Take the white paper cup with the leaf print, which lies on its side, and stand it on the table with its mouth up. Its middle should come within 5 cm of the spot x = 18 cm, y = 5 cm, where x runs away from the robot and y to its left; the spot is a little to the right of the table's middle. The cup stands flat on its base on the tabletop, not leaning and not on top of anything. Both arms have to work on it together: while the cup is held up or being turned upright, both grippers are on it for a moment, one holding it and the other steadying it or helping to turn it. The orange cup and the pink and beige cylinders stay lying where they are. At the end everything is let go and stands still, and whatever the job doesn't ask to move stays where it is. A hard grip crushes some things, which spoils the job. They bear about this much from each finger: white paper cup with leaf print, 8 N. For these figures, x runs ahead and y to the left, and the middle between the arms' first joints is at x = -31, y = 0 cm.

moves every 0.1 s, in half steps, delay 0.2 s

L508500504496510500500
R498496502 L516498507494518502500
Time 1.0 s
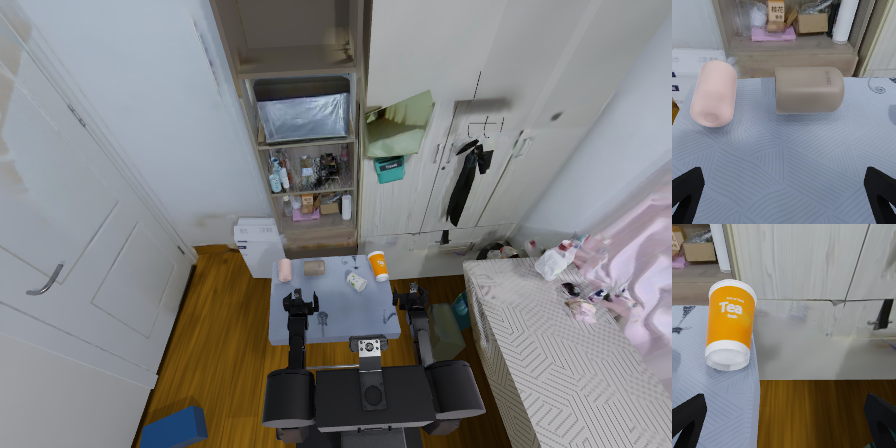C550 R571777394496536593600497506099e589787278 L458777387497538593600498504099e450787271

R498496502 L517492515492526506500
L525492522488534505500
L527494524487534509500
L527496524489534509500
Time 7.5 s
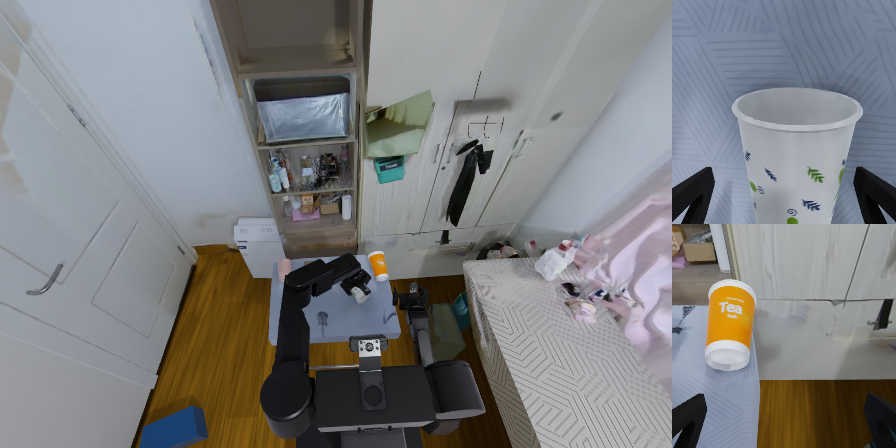C550 R571777394496536593600497506099e589787278 L521799402522597494419514443083e463713365

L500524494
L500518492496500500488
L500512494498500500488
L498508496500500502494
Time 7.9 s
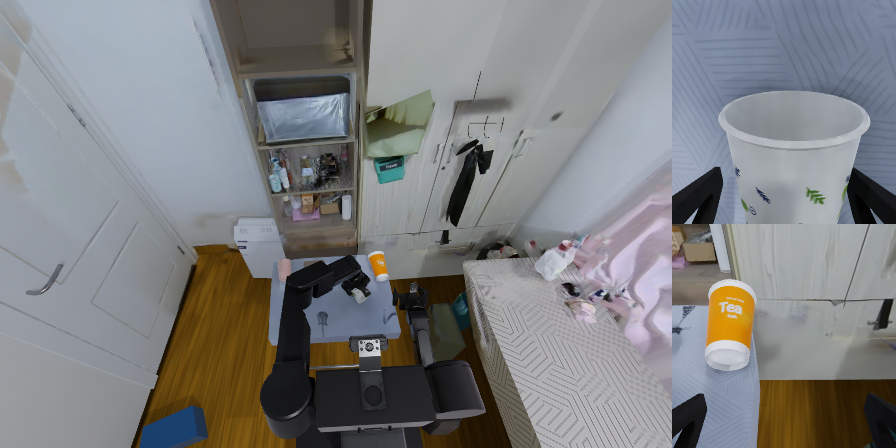C550 R571777394496536593600497506099e589787278 L521802401521598494419514443071e464715365

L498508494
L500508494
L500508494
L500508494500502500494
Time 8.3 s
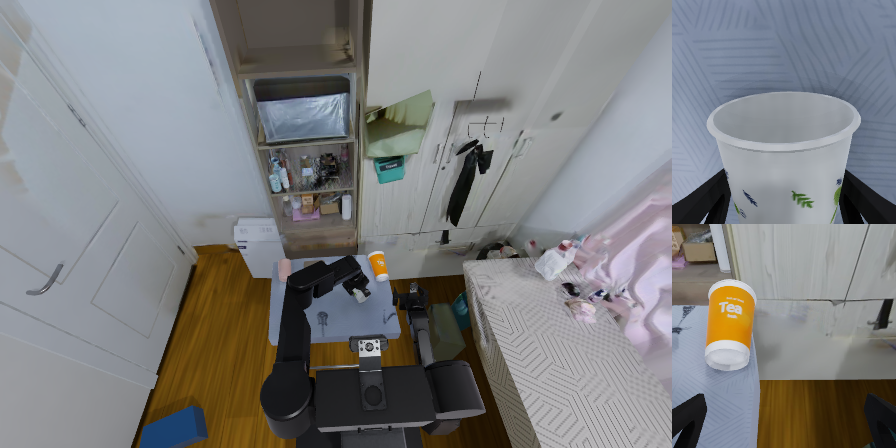C550 R571777394496536593600497506099e589787278 L521802402521598494419514443064e465715365

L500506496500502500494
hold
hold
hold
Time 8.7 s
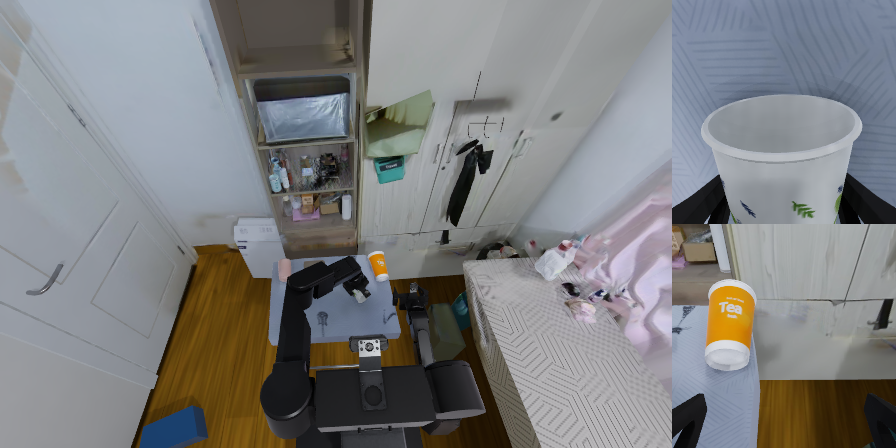C550 R571777394496536593600497506099e589787278 L521803401521598494419513443060e464715365

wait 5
L494480498496494498500
L490458497492490496500
L492444502485482487500
L477440513483474485500
L469438522483468483500
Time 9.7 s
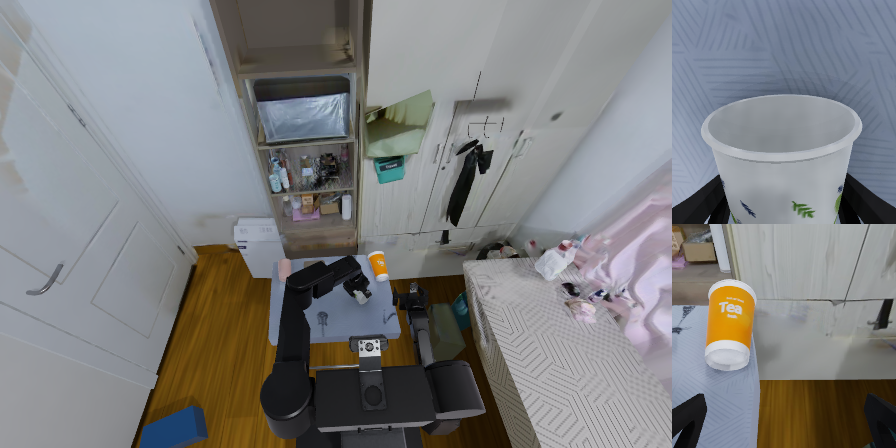C550 R571777394496536593600497506099e589787278 L522799397524596487422511438060e462715364

L467440524483466481500
L465448522487468483500
L467454518487470483500
L477472513493482488500e466488496
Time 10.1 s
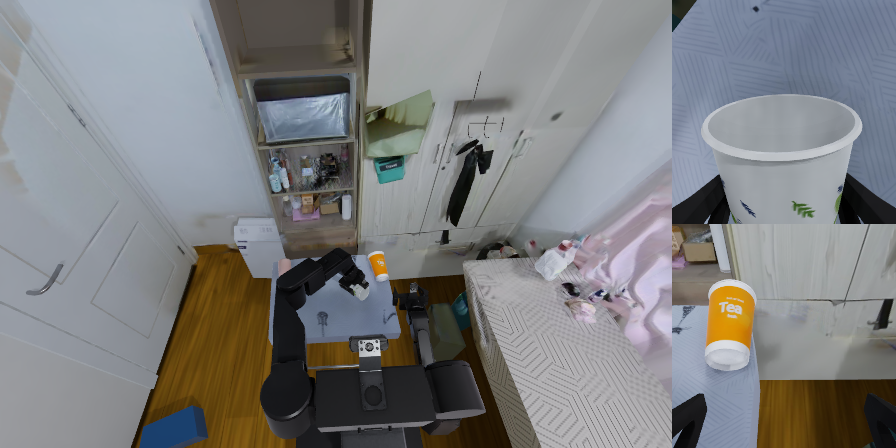C550 R571777394496536593600497506099e589787278 L518789399538591481437510423060e454714364

L483494509498492496500e488486499
L484500507
L491484514
L493482514
